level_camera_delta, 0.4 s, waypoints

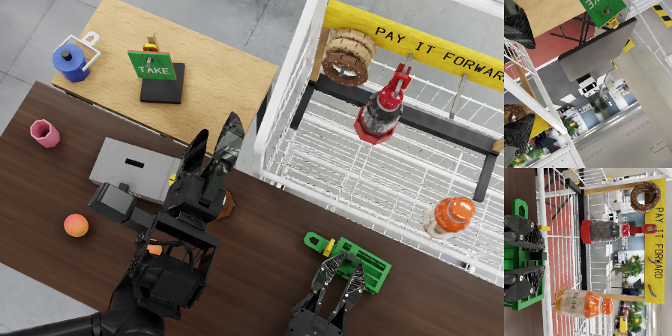R 168 934 118, 50 17 85, 86 0 -50, 24. L -46 764 312, 25 15 96, 54 -84 -1, 85. Camera 985, 0 96 29, 100 0 0

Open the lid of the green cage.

R500500502500500501482 L500500500500500500501
